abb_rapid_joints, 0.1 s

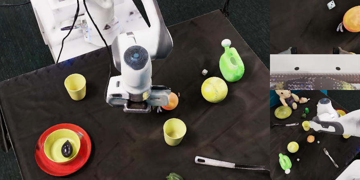R joints 0 6 -8 -127 4 132 61, 531 -68 98, -3 4 -100, 44 90 2, 78. Camera 1083 -324 1126, -50 22 -84, 40 91 0
MoveAbsJ [-0.2,5.6,-7.9,-126.8,3.9,132.2,60.9], vmax, fine, tool0;
g_MoveTo 78.5;

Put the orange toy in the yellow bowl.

MoveAbsJ [2.7,3.7,-6.0,-129.2,0.6,134.5,69.4], vmax, fine, tool0;
g_MoveTo 79.7;
